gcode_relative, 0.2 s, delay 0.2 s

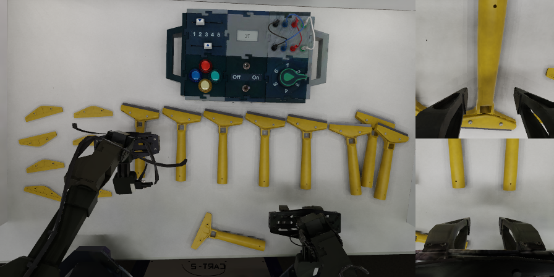R 192 -214 113, -1 0 -100, -2 -100 0, 44. L 355 187 46, 0 -1 -100, -2 100 -1, 51. Camera 431 -9 875, -8 1 -100, 0 -100 -1

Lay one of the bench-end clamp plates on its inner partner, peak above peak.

T1 G91 G1 X0.0 Y0.0 Z0.0 A0.0 B0.0 C0.0 S44.3
T2 G91 G1 X-14.4 Y24.8 Z0.2 A-0.1 B-0.1 C4.1 S52.4
